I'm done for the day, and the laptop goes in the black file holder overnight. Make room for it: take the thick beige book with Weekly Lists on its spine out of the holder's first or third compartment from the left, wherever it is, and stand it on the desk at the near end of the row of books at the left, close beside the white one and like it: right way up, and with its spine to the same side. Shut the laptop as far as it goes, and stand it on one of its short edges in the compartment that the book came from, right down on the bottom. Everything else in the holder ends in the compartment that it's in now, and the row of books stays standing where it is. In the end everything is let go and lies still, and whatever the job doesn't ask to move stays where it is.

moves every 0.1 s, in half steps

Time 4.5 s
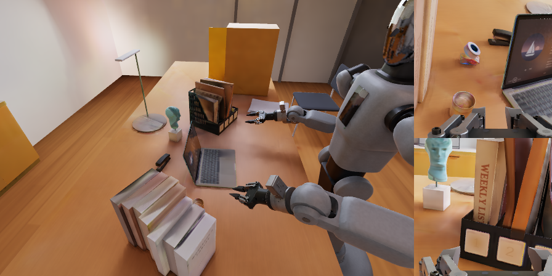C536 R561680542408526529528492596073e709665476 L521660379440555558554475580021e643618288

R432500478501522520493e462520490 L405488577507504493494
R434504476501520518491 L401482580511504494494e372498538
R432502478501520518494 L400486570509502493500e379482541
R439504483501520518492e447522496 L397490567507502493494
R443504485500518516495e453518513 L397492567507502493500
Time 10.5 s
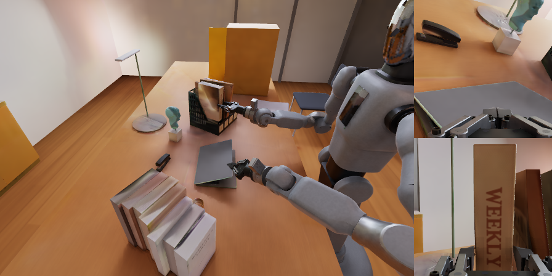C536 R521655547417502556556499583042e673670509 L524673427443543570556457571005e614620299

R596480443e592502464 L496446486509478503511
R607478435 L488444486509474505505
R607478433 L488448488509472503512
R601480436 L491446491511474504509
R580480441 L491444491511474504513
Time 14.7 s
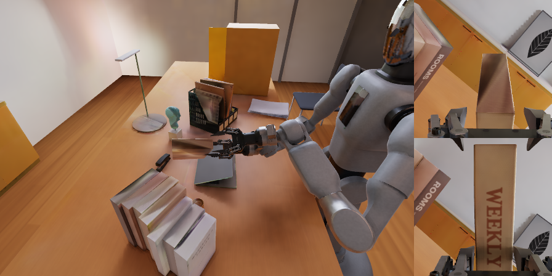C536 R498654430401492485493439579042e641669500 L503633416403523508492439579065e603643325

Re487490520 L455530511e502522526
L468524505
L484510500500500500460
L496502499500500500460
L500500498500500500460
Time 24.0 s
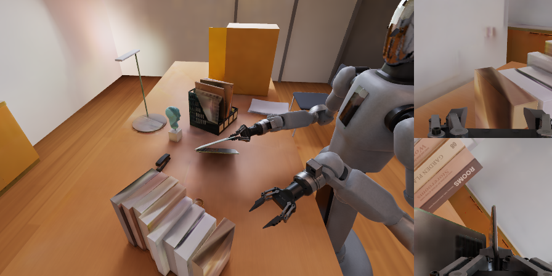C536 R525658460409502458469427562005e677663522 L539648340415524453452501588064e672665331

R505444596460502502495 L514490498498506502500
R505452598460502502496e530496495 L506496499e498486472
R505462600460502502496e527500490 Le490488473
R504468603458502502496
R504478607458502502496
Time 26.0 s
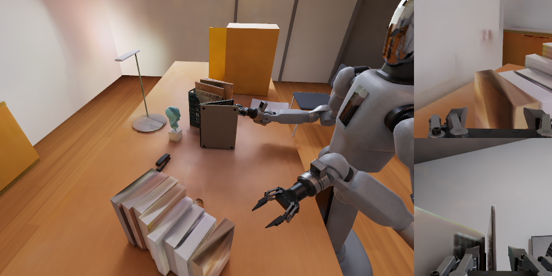C536 R528646520410464475473501596031e683663520 L540647340414523454453501588064e673661324

hold
hold
hold
R495490497502500490500
R491478497507500479500
R491452493512498470500
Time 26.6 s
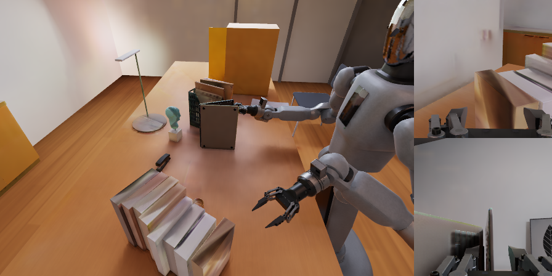C536 R527645520406476475474502596032e684660525 L540647340414523454453501588064e673661324

R486442490515498463500e513456557
R484436486515498463506e495458557 Le495496491
R480442487515500463506 Le495494491
R476452486515504463514
R471458484513508464511
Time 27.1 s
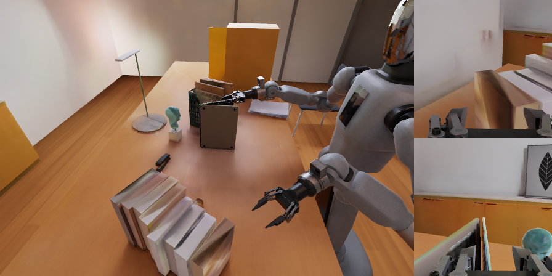C536 R521636519404516477477501597043e679648540 L540647340414523454453501588064e672660323

R468468479510508462516
R464472479510508462511e415390594
R466476479507516467519e421328619
R474496492513524464514
R477500481511522466519
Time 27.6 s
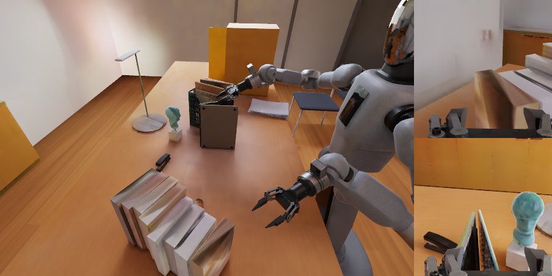C536 R513633514414550493493503600069e658622558 L540647340414523454453501588064e672660323

R473494480507522469513e390384521
R476492490507518477512
R481488493506512487507
R491496493501504494500
R495496495
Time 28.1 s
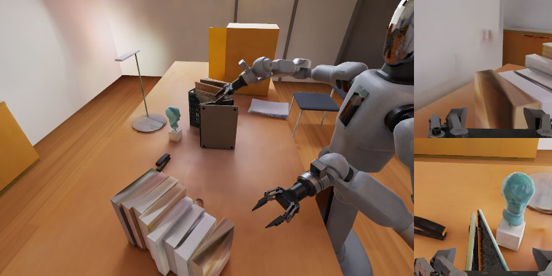C536 R510632512422563504505500600083e641607560 L540647340414523454453501588064e672660323

hold
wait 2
R488516502
R476530504500500502500
R476548500
R480556499e494492499
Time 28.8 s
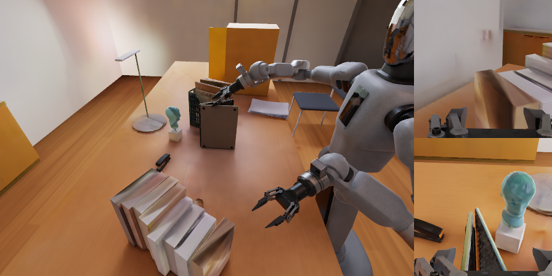C536 R506637513421561504505500600083e640608559 L540647340414523454453501588064e672660323

R488548498e496482503
R493532505
R496512501502500502495
R497504496500500502495
R498502486500500500483e492482501
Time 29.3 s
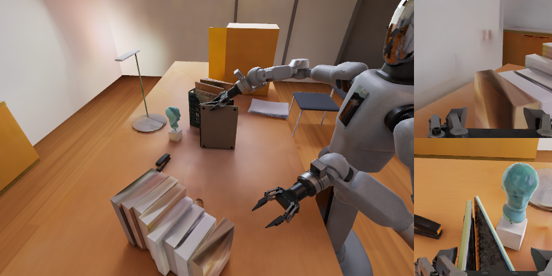C536 R504644513421561505506500600080e639606559 L540647340414523454453501588064e672660323

R499502480500500500485e488478500
R499496480500500502477
R499498478500500500484
R500502474500498500477
R500502474500498500483e488486498
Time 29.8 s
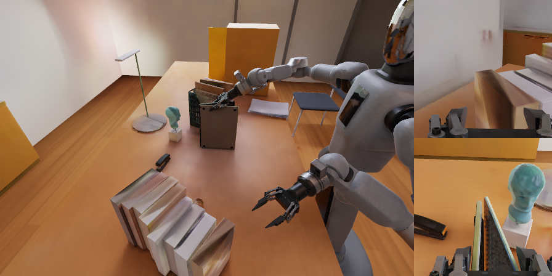C536 R503644508421561505506500600046e636604559 L540647340414523454453501588064e672660323

R501502482500498500473e490480500
R500504488500498498480
R501504492500500498465
R501502496500500500473
R500502498500500500479
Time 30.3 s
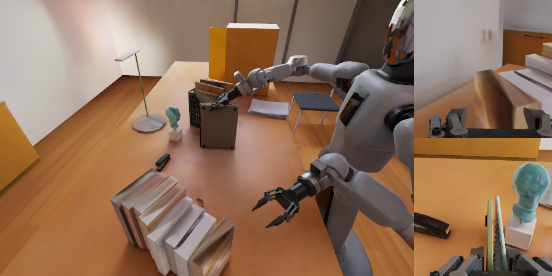C536 R504644506421561505506500600022e635601559 L540647340414523454453501588064e672660323

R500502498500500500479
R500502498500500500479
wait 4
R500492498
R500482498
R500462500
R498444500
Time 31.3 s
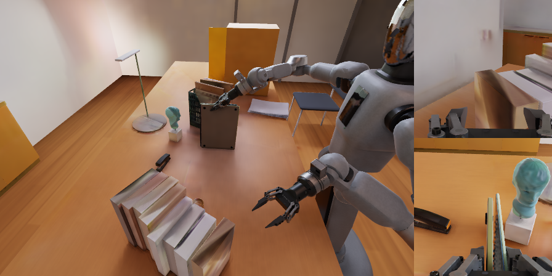C536 R505644506424564505506500600022e635600559 L540647340414523454453501588064e672660323

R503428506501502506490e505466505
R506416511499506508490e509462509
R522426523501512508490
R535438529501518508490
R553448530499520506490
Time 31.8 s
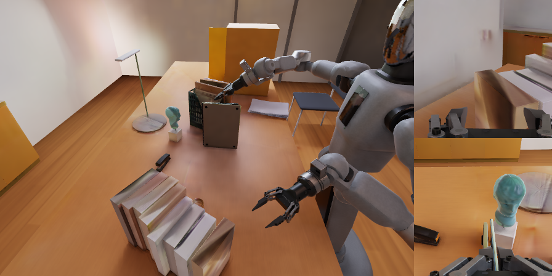C536 R512630511423562513516500599003e639595561 L540647340414523454453501588064e672660323

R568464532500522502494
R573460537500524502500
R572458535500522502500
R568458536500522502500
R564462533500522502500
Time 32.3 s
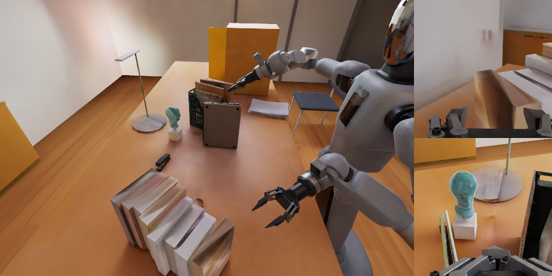C536 R528623520427562528536500593000e647592563 L540647340414523454453501588064e672660323

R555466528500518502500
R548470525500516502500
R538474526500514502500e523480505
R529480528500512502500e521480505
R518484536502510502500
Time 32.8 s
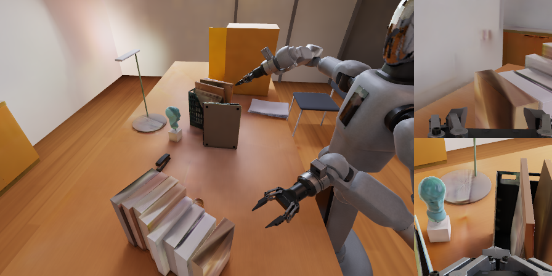C536 R539617528431562539549500587000e652589564 L540647340414523454453501588064e672660323

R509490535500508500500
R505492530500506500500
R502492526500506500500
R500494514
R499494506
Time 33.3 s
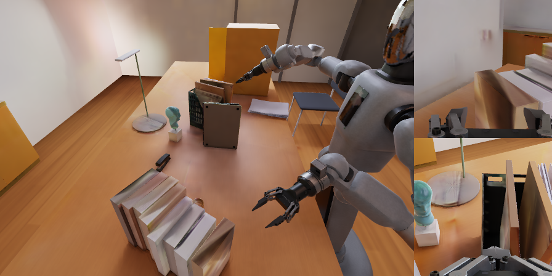C536 R541616534434562542553500585000e655588565 L540647340414523454453501588064e672660323

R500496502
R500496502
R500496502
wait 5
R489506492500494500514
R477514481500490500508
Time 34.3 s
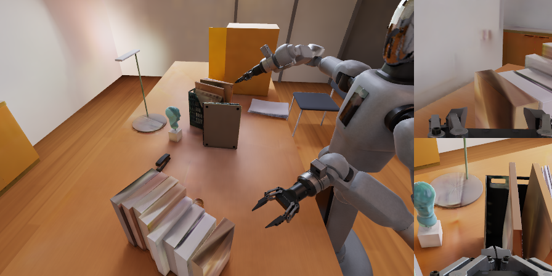C536 R539616533432561540551500586005e654589565 L540647340414523454453501588064e672660323

R461528468500484500514
R446536452500476500508
R439544447500472498519
R435546443500472498515
R437546445500472498521
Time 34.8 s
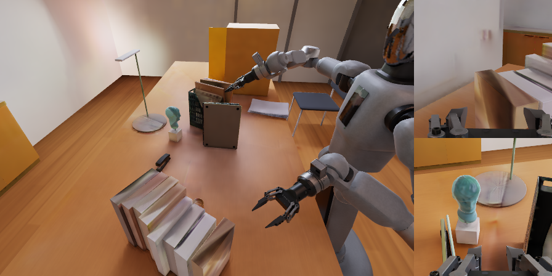C536 R524624520424561524530500595029e648590564 L540647340414523454453501588064e672660323

R439546447500472498515
R449538457500478498516
R458534464500482498510
R470522474500488500509
R479518483500492498505
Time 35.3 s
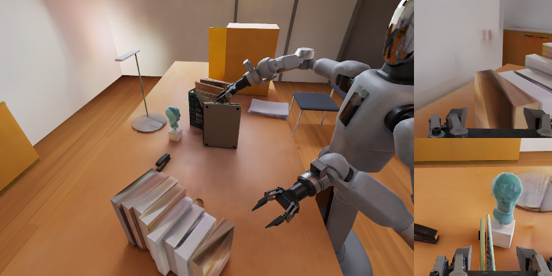C536 R513631511422561511514500599050e642592562 L540647340414523454453501588064e672660323

R490510489e491490497
R497506496e498490500
hold
hold
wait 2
R489518496
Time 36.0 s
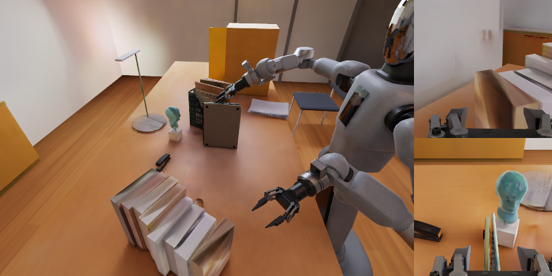C536 R512632510422561510512500599051e641591562 L540647340414523454453501588064e672660323

R481534495
R481554495502498500494
R485558496502498500494
R491550497500500498494
R494536499
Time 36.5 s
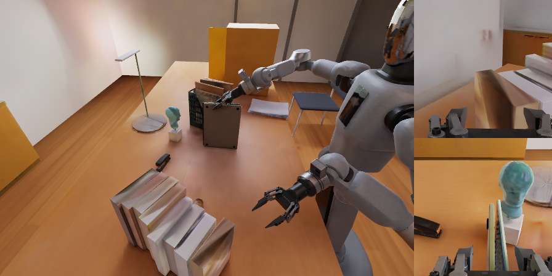C536 R508642510421561510512500599045e638594561 L540647340414523454453501588064e672660323

R496520499500500498486
R500510498500500498487
R500502498500500500491
hold
hold
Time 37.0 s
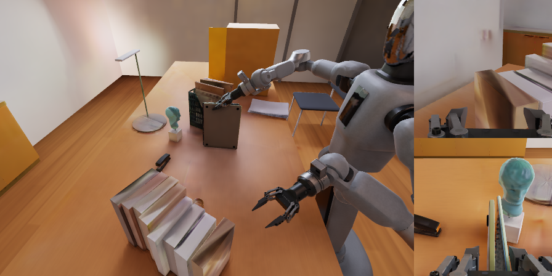C536 R508644510422561510512500599032e638594561 L540647340414523454453501588064e672660323

hold
hold
R500500498500500500490
R500500498500500500490
R500500500500500500493
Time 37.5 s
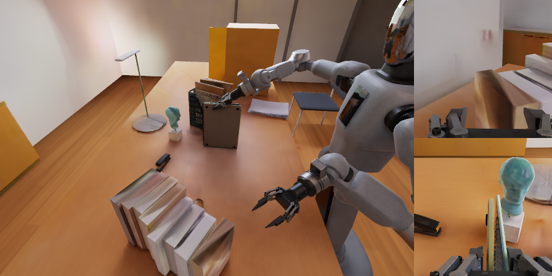C536 R508644510422561510512500599024e638595561 L540647340414523454453501588064e672660323

hold
hold
hold
hold
R500500500500500500478
R500500500500500500478
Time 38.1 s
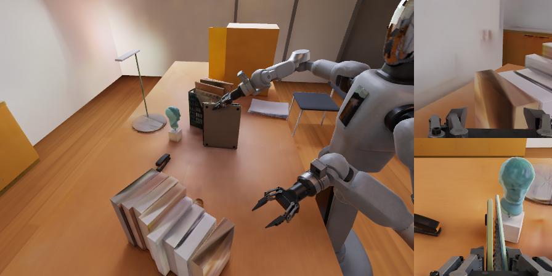C536 R508644510422561510512500599022e638594561 L540647340414523454453501588064e672660323

R500500500500500500479
R500500500500500500479
R500500500500500500479
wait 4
R500490500
R500480500
R500474500
R496466501
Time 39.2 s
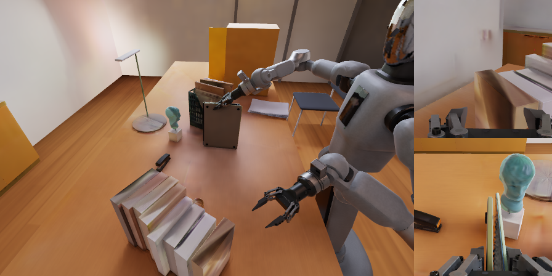C536 R509644509423564509512500599022e638594561 L540647340414523454453501588064e672660323

R494468501
R490468502501500506490
R490468502499500506490
R488470504499500506490
R488470504499502506490
